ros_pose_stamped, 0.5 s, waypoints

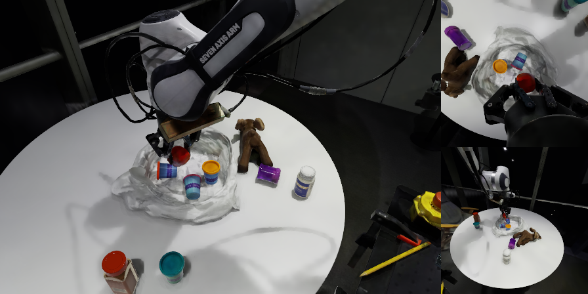R 676 107 119, 3 -3 -100, 28 96 -2, 46. Camera 254 444 608, 49 -58 -65, -77 -64 0
pose: {position: {x: 0.6762, y: 0.1074, z: 0.1186}, orientation: {x: 0.144, y: 0.989, z: -0.012, w: 0.017}}
gripper: {position: 0.0464}

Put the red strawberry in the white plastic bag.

pose: {position: {x: 0.7542, y: 0.0593, z: 0.0996}, orientation: {x: 0.215, y: 0.977, z: 0.000, w: -0.003}}
gripper: {position: 0.0058}
